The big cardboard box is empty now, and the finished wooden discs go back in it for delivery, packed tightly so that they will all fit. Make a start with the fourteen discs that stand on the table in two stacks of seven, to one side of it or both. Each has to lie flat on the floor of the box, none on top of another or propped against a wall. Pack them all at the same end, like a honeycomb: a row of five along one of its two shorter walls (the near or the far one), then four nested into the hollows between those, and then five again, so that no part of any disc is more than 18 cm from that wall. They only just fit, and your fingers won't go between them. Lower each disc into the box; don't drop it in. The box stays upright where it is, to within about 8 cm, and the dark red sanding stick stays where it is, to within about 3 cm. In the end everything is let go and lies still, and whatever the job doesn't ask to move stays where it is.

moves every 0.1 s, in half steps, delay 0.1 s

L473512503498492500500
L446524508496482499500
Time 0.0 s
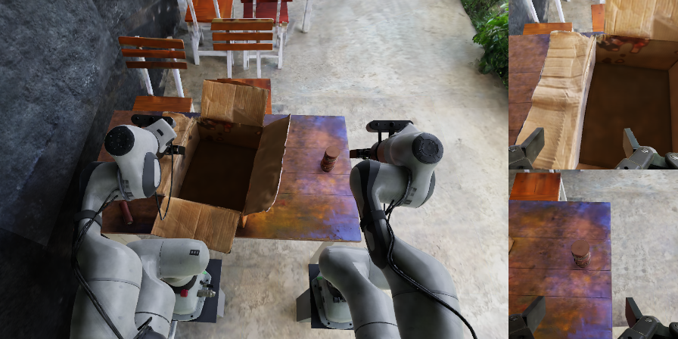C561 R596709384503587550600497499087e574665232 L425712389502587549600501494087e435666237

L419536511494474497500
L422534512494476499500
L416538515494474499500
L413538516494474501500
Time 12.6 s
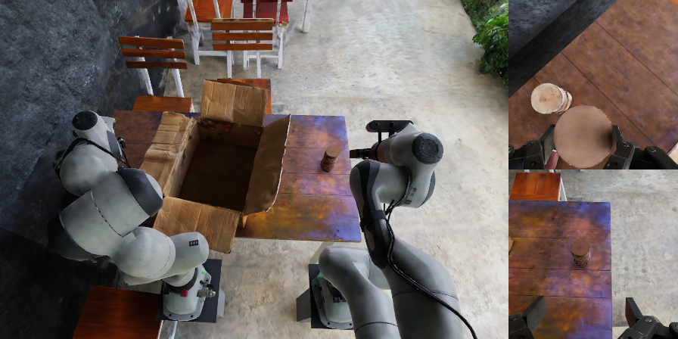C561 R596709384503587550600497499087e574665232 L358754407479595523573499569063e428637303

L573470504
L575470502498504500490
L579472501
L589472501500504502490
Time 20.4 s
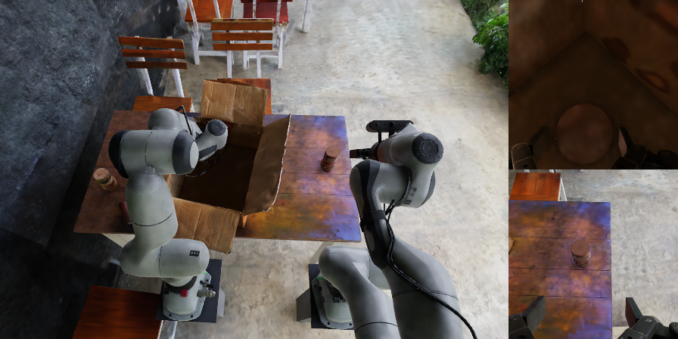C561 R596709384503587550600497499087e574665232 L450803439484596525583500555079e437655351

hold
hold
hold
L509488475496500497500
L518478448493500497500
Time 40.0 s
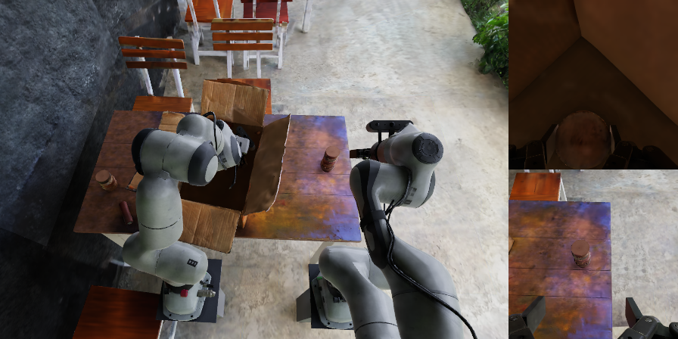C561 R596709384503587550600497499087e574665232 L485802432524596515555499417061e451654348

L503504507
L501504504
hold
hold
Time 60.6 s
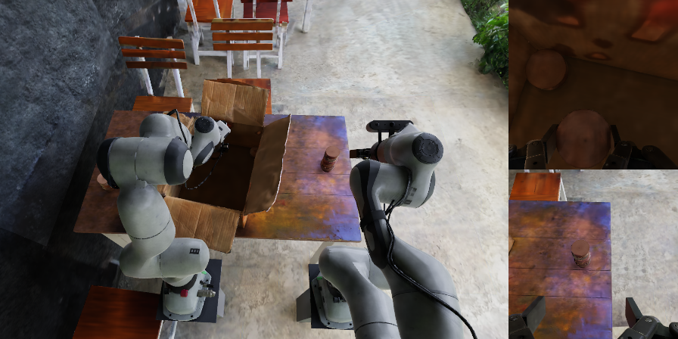C561 R596709384503587550600497499087e574665232 L455792437499596528600500503060e436648341

L503534519
L503528517
L501522516
L501518516
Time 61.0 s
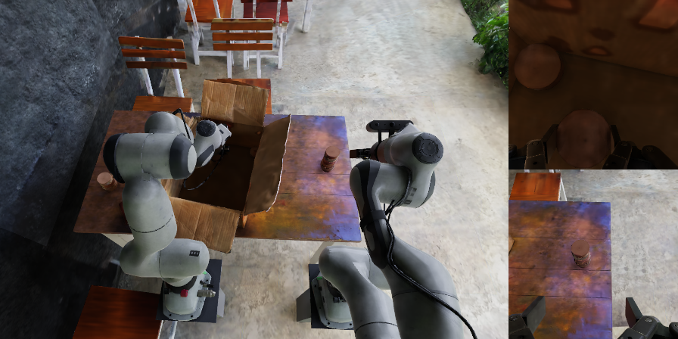C561 R596709384503587550600497499087e574665232 L455799437499596528600500503060e437651346

L501516516
L501516514
L503516515
L503512515
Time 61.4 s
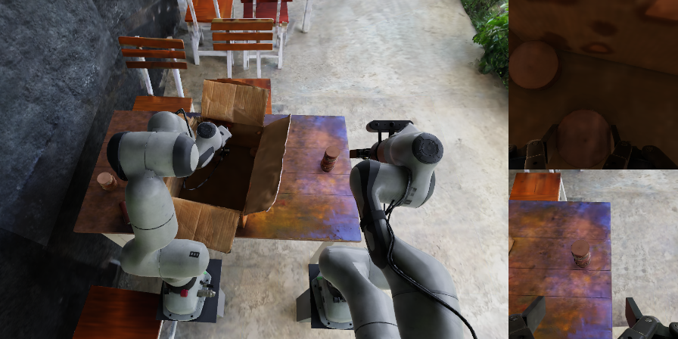C561 R596709384503587550600497499087e574665232 L455801438499596528600500503060e438653348

L501506514
L501502514
L500498512
L500496512
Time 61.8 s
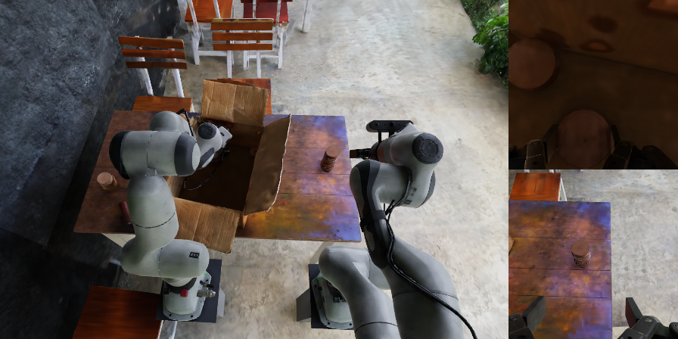C561 R596709384503587550600497499087e574665232 L455803438499596528600500503060e439654350

L502496513
L502498511
L501500506
hold
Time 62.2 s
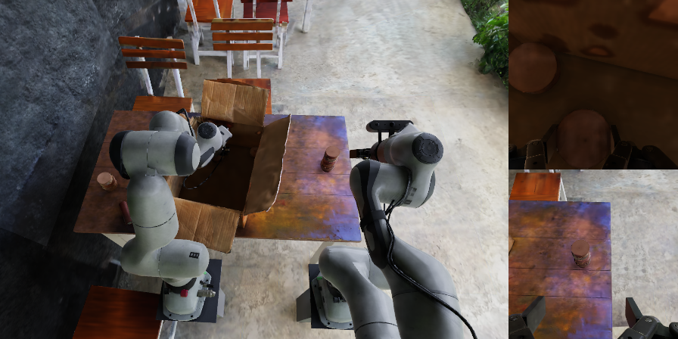C561 R596709384503587550600497499087e574665232 L455802439499596529600500504060e439654350

hold
hold
hold
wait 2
L500498500502500500516
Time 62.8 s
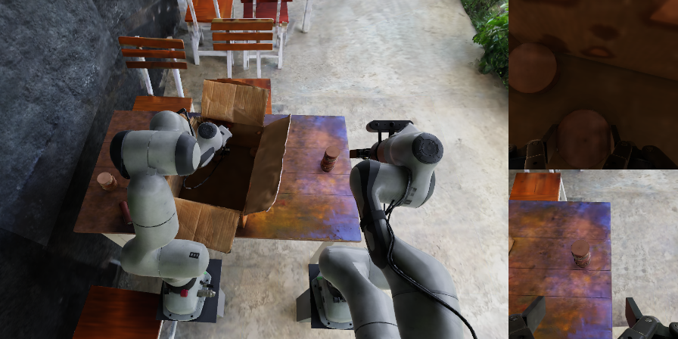C561 R596709384503587550600497499087e574665232 L455802439499596529600500505060e439654350

L500498500500500500516
L500498498500500500516
L500500498500500500510
hold
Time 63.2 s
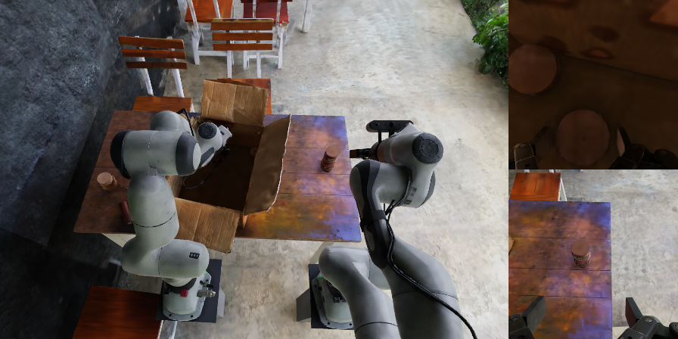C561 R596709384503587550600497499087e574665232 L455802440499596529600500505076e439654350

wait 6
L498490469
L499482441498500500500
L498478426
L495466407496500501500
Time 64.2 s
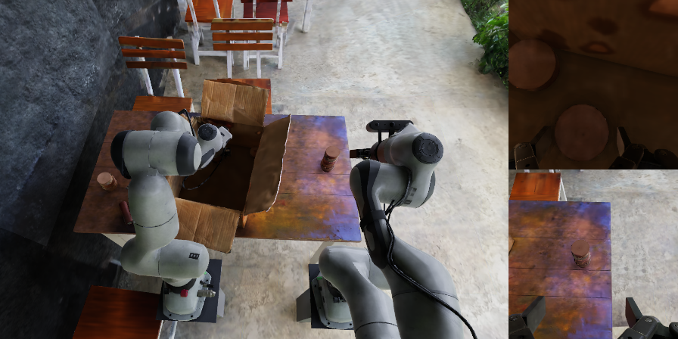C561 R596709384503587550600497499087e574665232 L456803437499596529600499505076e439654349

L493454397
L492452403496500501500
L496480448500500502500
L499508494
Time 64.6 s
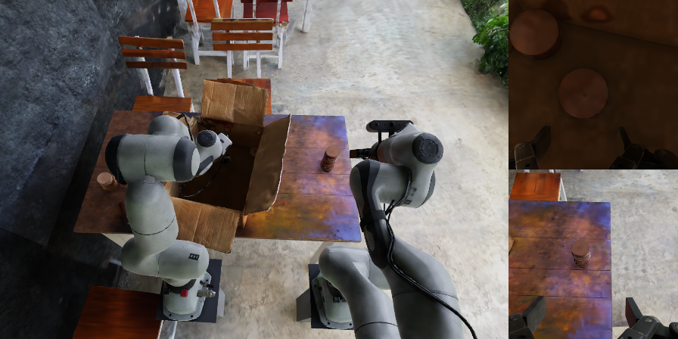C561 R596709384503587550600497499087e574665232 L456800425499596527600500504076e440650343

L501522516502500500500
L503522519502500500460
L503520517502500500460
L502514513500500500460
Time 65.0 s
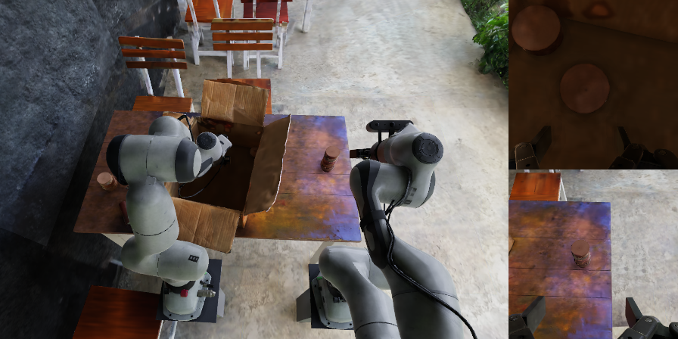C561 R596709384503587550600497499087e574665232 L456801426499596528600500505067e441650343

L500508508500500500473
L500504508500500500488
L501502506
L501502506
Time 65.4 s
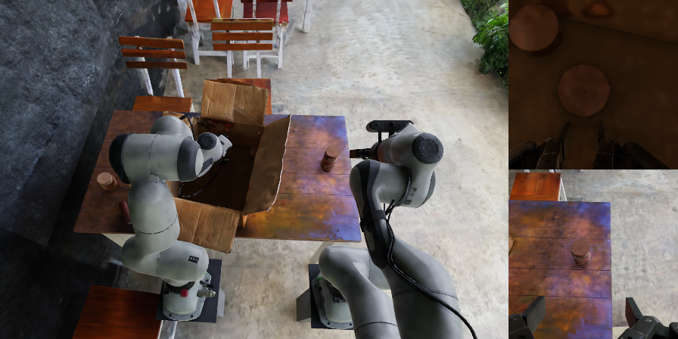C561 R596709384503587550600497499087e574665232 L456802427499596528600500505032e441651345

L499502504
hold
hold
hold
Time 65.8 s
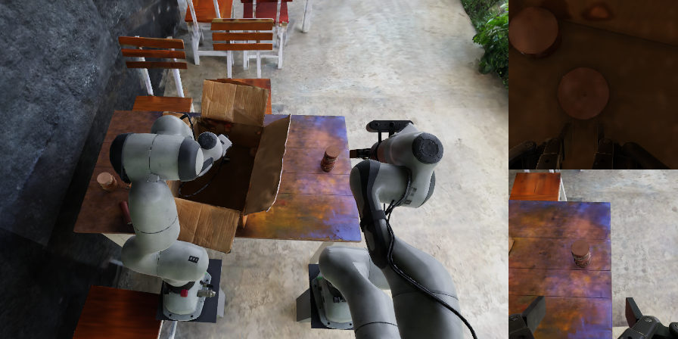C561 R596709384503587550600497499087e574665232 L456803427499596528600500505032e441651345

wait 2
L499500518502500500500
L499502538504500501500
L499504557506500501500
L498508567508500501500
